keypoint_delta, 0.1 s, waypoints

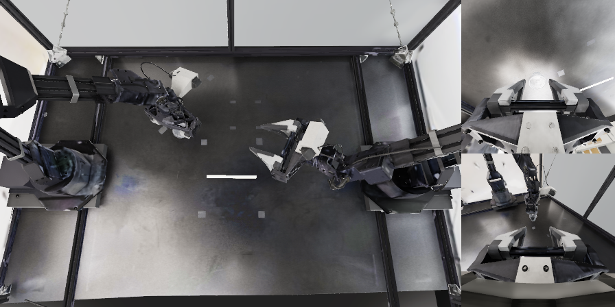R 62 648 226, -86 25 44, 45 0 89, 59. L -161 773 300, 7 100 -5, 89 -8 -45, 59. Camera 809, -1 96 28, 100 1 0

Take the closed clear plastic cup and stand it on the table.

R500499501499502494502501503 L499497500507499499500501504
